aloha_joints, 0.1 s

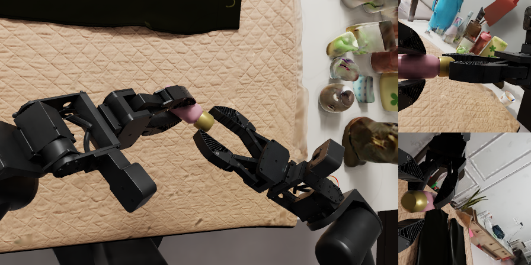R joints 46 -29 1 -145 -38 27 22, 261 -43 289, 56 79 -26, 64 -60 -48, 56. L joints 11 41 -19 -127 -23 -16 -51, 288 2 273, 16 -86 -48, -68 25 -69, 38. Camera 301 205 870, -9 -37 -92, 4 -93 37
[0.186, 0.709, -0.324, -2.217, -0.407, -0.282, -0.899, 0.36, 0.805, -0.504, 0.009, -2.539, -0.663, 0.469, 0.386, 0.53]

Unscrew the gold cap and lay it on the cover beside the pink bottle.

[0.186, 0.709, -0.324, -2.217, -0.407, -0.282, -0.899, 0.21, 0.807, -0.503, 0.008, -2.537, -0.663, 0.471, 0.385, 0.49]
